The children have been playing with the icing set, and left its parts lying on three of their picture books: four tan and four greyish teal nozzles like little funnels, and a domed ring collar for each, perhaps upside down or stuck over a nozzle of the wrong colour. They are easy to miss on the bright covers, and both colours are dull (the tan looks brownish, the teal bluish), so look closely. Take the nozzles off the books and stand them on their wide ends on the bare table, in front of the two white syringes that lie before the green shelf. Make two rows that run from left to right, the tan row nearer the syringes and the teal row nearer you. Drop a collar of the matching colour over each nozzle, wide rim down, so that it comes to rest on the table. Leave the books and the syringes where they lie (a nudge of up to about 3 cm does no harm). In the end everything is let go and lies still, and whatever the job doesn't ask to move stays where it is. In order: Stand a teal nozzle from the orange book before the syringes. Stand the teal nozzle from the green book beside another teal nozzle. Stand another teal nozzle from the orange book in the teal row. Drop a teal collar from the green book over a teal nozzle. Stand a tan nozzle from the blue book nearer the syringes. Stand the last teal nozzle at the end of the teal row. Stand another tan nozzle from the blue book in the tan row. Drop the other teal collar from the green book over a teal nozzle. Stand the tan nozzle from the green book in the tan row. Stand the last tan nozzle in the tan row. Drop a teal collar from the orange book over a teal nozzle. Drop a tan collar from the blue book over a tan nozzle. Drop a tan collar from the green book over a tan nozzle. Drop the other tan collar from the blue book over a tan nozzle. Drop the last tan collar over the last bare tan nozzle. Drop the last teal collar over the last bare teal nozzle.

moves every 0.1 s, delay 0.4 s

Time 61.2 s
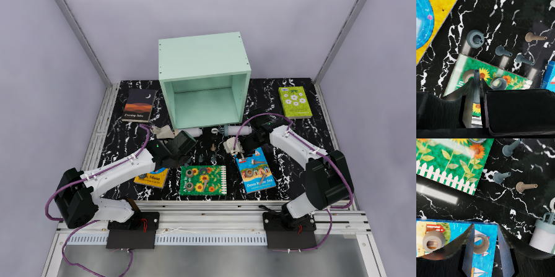C560 R526718355437577491458475587029 L475715351500580561589472537009

R547507463507485471500 L553484527530519504500
R548508463506485471500 L554483526530519504500
R548507465506485470500 L556481524530519503500
R549507467506486470500 L556480523530519502500
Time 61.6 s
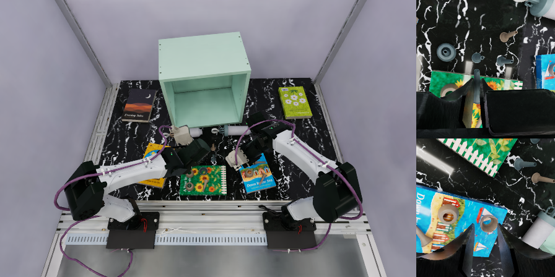C560 R534716349455589495440474576029 L488717356509566575596474512009

R549508467506486470500 L556479521530519502500
R546514472507487470500 L556479520530519501500
R541518477507487470500 L557478519530520500500
R533515485505491476500 L544478514524514498500
